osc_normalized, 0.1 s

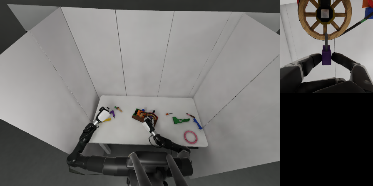R 445 -63 172, 91 -41 -1, 41 91 5, 15, tips -7 132 175, -5 168 175, -9 119 109, -35 125 113, -59 129 105. L 497 380 228, 91 24 -33, 34 -90 29, 32, tips 8 122 181, 8 178 179, 12 121 112, 39 124 115, 64 129 106. Camera -107 55 1200, 64 -1 -77, 1 -100 1

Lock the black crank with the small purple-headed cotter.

[-0.002, 0.002, -0.019, -0.010, -0.001, 0.004, 1.00, 0.000, 0.000, 0.000, 0.000, 0.000, 0.000, 0.000, 0.000, 0.000, 0.000, 0.000, 0.000, 0.000, 0.000, 0.000, 0.000, 0.000, 0.000, 0.000, 0.000, 0.000, 0.26, 0.000, 0.000, 0.000, 0.000, 0.000, 0.000, 0.000, 0.000, 0.000, 0.000, 0.000, 0.000, 0.000, 0.000, 0.000]
